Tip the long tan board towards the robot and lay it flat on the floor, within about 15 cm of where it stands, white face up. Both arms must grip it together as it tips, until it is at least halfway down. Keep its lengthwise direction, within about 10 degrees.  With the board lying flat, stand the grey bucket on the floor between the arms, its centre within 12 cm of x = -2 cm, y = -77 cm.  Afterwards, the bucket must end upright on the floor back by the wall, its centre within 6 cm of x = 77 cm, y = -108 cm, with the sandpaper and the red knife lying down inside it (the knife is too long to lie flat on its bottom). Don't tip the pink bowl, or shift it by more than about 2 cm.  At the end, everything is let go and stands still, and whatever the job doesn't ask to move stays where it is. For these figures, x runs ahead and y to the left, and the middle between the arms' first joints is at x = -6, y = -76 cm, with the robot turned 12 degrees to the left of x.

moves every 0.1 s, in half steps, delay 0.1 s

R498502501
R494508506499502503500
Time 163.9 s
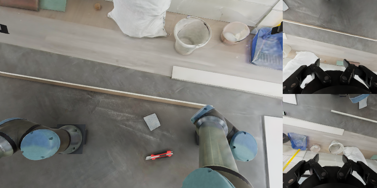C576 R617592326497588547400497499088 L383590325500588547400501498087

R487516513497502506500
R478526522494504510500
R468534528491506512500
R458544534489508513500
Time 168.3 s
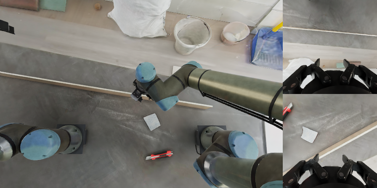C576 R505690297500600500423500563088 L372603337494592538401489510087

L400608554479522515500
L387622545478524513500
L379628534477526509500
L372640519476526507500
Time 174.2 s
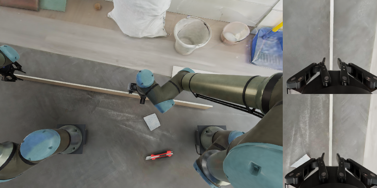C576 R505704297500600500517500599031 L301704331501600500517500599030

R500490500500500500470 L500490500501500502469
R498488501506500499485 L500488500507500500486
R498488501511500498490 L498488501512500500489
R499492505522500498490 L499488505523500496489
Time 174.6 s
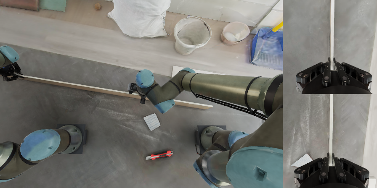C576 R506702296501600503516497599011 L301703331501600503517497599011

R500494507528500497490 L500490507530500496489
R498498508538500494490 L499494510538500494490
R500500507540500493490 L499496510541500495490
R499506505543500494490 L500502512544500493490
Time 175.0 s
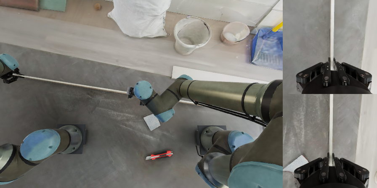C576 R506702298505597524516476596011 L301702332504597523516476596011

R501506506543500494490 L502506508544500493490
R500510507544500493490 L501508509545500494490
R500512507544500493490 L501508509544500493490
R500514507544500495490 L501510509544500493490
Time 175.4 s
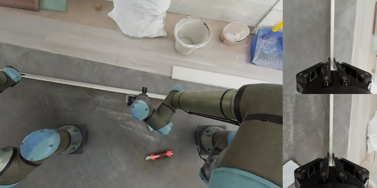C576 R506704299509587549514450585011 L301704333508587549514450586011

R499516505544500495490 L501512509544500493490
R501518506543500494490 L502516508545500494490
R499520505544502493490 L501518509544500493490
R500522507543502494490 L502518508543500494490
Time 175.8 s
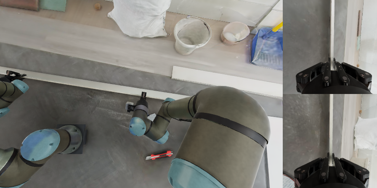C576 R506706300512572568512431571011 L301707334512572568512431571011

R499522505541500495490 L501518509540500493490
R499520505534500494490 L501518506535500496490
R498518504529500494490 L501516506532500495490
R498514504521500497490 L500510504524500497490
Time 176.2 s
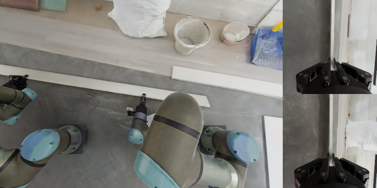C576 R506711301515551585508414551011 L301711335514552584508414551011

R499510503516500500490 L502506503517502497490
R499506503509500499490 L501502502509502499490
R498504501506500499490 L501500502506500499490
R498502501504500500540 L499498503504500500540
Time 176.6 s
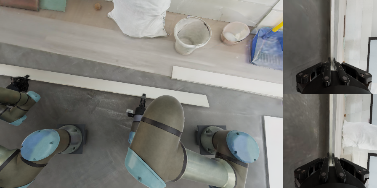C576 R506712301515544588507410544011 L301713335515545588507411544011

R498500501503500501540 L499498503502500499540
R498498501500500500540 L501496502502500499540
R498498501500500500533 L500498500500500500534
R497498490500500500520 L498496492501500502520
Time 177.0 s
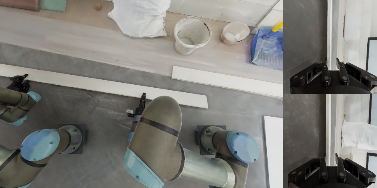C576 R506712301515544589507410543049 L301712335515544589506410544049

R495500480501500502508 L496500481501502502507
R494500471 L494498471
R494498471 L494498471
R495494473488500503500 L494494471488498500500
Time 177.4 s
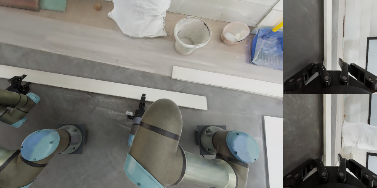C576 R505713298515543589507410543057 L301713332515544589508410543056

R495490473474500504500 L494488474477498504500
R497480479462500506500 L494478478465500507500
R496474486460500507500 L496476486458500508500
R499472494457500509532 L498474492456500507531
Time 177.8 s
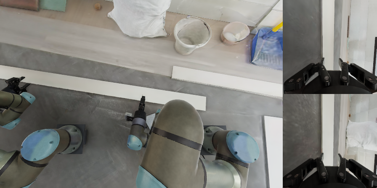C576 R505711293514558581509418557057 L300711327514557581509418557056

R498476497456500507532 L500476496456500507531
R501476497454500509530 L501476497456500507531
R500476496456500507518 L501476497454500509518
R501474497454500509505 L501476497454500509500
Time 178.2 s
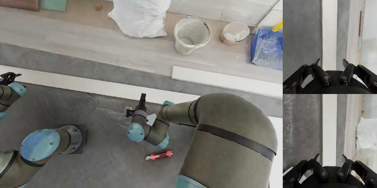C576 R505706292510578561513438577086 L300706326510578561513438577085

R499476498455500506500 L498476497454500509500
R499474498454500509500 L499474498456500507500
R498474497456500507500 L496474498456498507500
R499472498454500509500 L499474498456498507500
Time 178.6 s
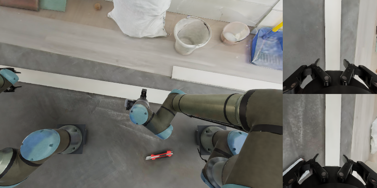C576 R505702291506594533515467593088 L300701326506594533516467593087

R499474498456500507500 L498474497454498509500
R499482498471500506500 L499482498471500506500
R499492498488500503500 L498492501488500503500
hold
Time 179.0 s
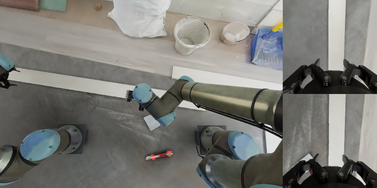C576 R505699291502599514516486598088 L300698325502599514516486598087

hold
hold
R501496518500504500500
R508488565500510500500
R526476631503520501500
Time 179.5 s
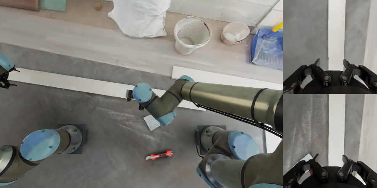C576 R505698294503599514518486597088 L300698325502599514516486598087

R552466692502530499500
R585456735503538498500
R625448760503542498500
R664442763503544498500
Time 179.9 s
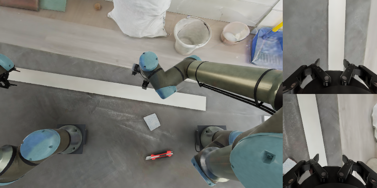C576 R518690334506599515539484591088 L300698325502599514516486598087

R618462665502528499500
R634462649502528499500
R656460643502528499500
R707446675502536496500
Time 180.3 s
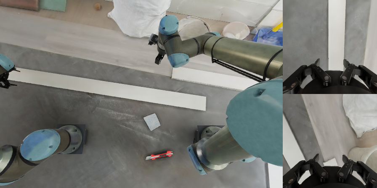C576 R540683362509598515553483583088 L300698325502599514516486598087

R671458622501528497500
R614474572501518497500
R553490531500508500500
R513500506
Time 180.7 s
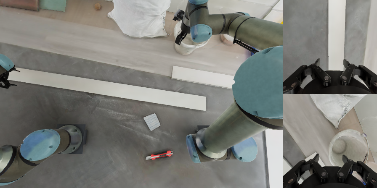C576 R568675383513598514566481573088 L300698325502599514516486598087

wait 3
L505500504
L516500516499502498500
L537502536499504498500
L562506554499508498500
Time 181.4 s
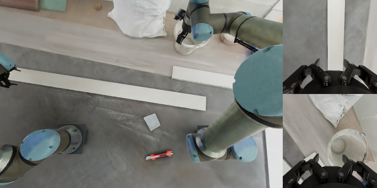C576 R569675383513598514566481573088 L302698328503599513517486598087

L585508570499510498500
L608510581496512498500
L632510590496514498500
L657512593496516498500
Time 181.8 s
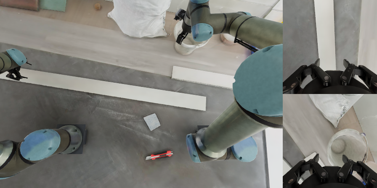C576 R569675383513598514566481573088 L320700342505599512524488596087

L680512594496518498500
L701514586495518499500
L721514576496520500500
L739516559496522500500
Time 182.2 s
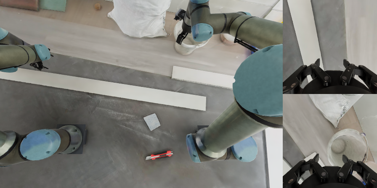C576 R569675383513598514566481573088 L350701357507599509533489594087

L755516543496524500500
L764518519493524500500
L771516496494524501500
L774518469494524501500
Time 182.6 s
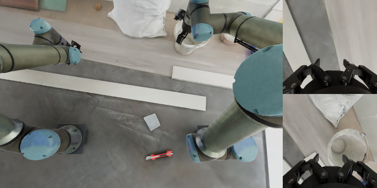C576 R569675383513598514566481573088 L403705364508600504548492587087

L774516441497524502500
L768518415497524502500
L758516390498524504500
L743518369496526505500
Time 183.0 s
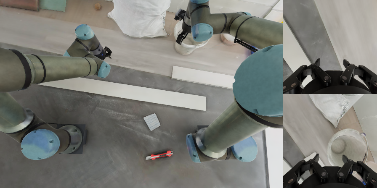C576 R569675383513598514566481573088 L446707354507600502560495580087

L724516348498526504500
L703516332498524504500
L681514319500522504500
L657514313500522504500
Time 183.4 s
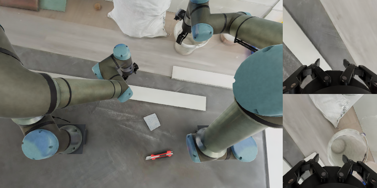C576 R569675383513598514566481573088 L487710326504600499572497570087

L632514311500522504500
L610514312499520503500
L591512319500518504500
L569510329502516503500
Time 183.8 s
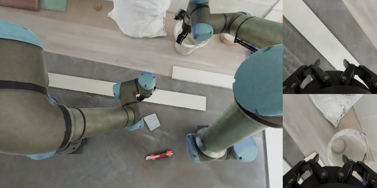C576 R569675383513598514566481573088 L511712292502600499580499560087

L552510344502516503500
L537510362501514502500
L526508383501512502500
L516506405501508502500
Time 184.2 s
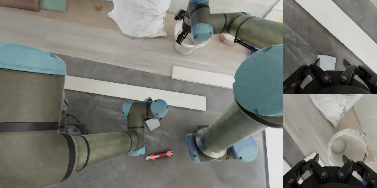C576 R569675383513598514566481573088 L521714262500600500586500551087

L510504429500506500500
L503504459
L500502484
L498502497
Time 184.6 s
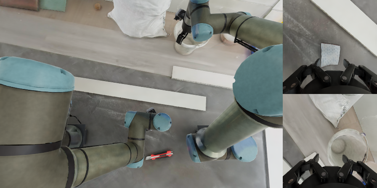C576 R569675383513598514566481573088 L523714253501600500587499549087

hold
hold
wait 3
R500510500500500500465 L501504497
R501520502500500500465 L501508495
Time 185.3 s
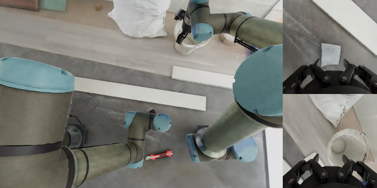C576 R569676383513598514566481573087 L522715253500600500587500549087

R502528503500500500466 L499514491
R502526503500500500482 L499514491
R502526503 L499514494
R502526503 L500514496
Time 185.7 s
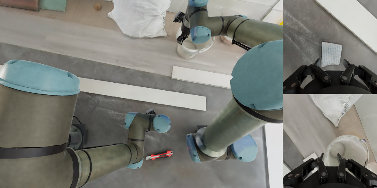C576 R569680384513598514566481573052 L522717251500600500587500549087

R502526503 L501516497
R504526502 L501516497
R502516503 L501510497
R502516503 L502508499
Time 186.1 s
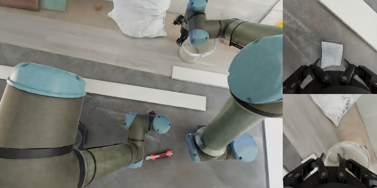C576 R570685384513598514566481573052 L522720251500600500587500549087

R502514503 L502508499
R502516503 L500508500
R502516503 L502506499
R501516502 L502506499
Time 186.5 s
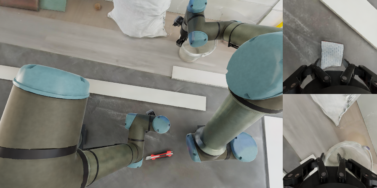C576 R570687385513598514566481573052 L522721251500600500587500549087

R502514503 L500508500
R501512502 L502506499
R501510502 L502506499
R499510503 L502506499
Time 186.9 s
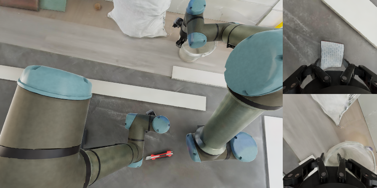C576 R570690385513598514566481573052 L522722251500600500587500549087

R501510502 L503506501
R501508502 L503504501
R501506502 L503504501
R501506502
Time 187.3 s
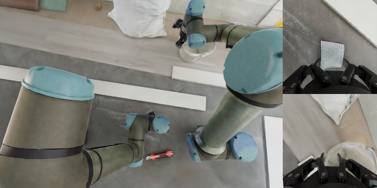C576 R570692385513598514566481573052 L522723251500600500587500549087

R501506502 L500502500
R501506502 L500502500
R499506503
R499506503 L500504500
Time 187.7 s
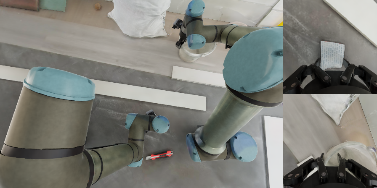C576 R571693385513598514566481573052 L522723251500600500587500549087

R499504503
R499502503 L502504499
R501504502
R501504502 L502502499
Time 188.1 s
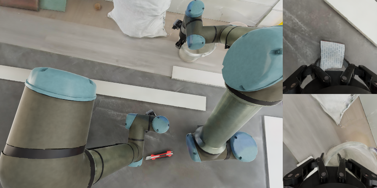C576 R571694385513598514566481573052 L522724251500600500587500549087

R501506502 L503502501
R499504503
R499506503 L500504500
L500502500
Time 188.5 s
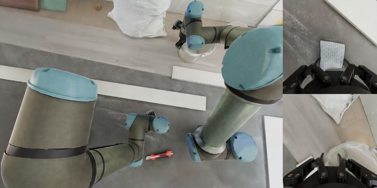C576 R571695385513598514566481573052 L523724251500600500587500549087

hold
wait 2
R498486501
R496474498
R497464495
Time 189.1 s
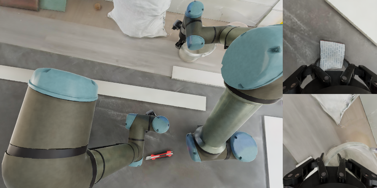C576 R571694385513598513566481573052 L522725251500600500587500549087

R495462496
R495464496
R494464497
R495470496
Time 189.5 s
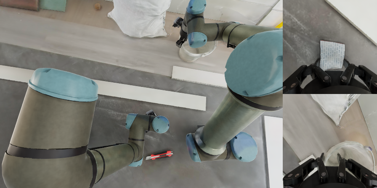C576 R570688385513598513566481573052 L522725251500600500587500549087

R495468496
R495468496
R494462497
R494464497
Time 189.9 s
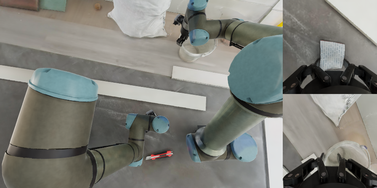C576 R569683384513598513566481573052 L522725251500600500587500549087

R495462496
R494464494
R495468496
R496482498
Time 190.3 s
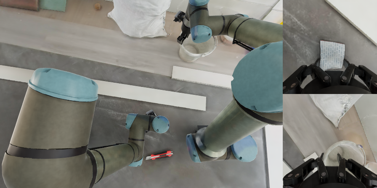C576 R568678383513598514566481573052 L522725251500600500587500549087

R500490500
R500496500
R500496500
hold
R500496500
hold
